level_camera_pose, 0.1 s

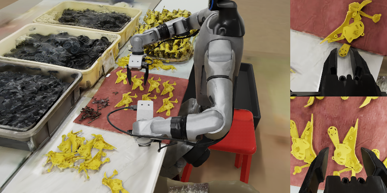R -30 673 996, -2 95 -31, -100 1 10, 56. L -1 676 664, 0 82 57, 100 -1 2, 22. Camera 687, 0 60 80, 100 0 0
R493668499498595469400501510056 L500669416500582557600499502022

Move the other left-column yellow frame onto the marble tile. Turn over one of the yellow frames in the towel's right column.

R492668499498595469400501509056 L500669416500582557600499501013
